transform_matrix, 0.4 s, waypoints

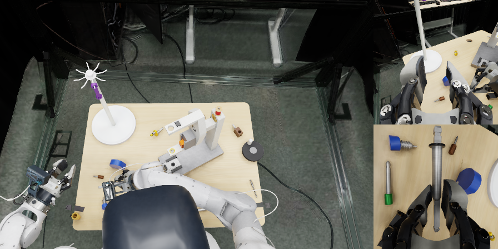R 332 197 88, 13 63 -76, 92 22 34, 14. L 347 339 279, 88 -47 -5, -47 -88 0, 32. Camera 17 -44 1255, 44 -3 -90, -1 -100 2
right matrix: -0.381 0.915 0.131 0.332 0.742 0.219 0.633 0.197 0.551 0.339 -0.763 0.088; gripper: 0.014
left matrix: 0.043 -0.470 0.882 0.347 -0.024 -0.883 -0.469 0.339 0.999 -0.001 -0.050 0.279; gripper: 0.032

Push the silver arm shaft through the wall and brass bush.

right matrix: -0.547 0.833 0.083 0.322 0.620 0.336 0.709 0.134 0.563 0.439 -0.700 0.140; gripper: 0.000
left matrix: 0.042 -0.470 0.882 0.347 -0.022 -0.883 -0.469 0.339 0.999 0.001 -0.047 0.279
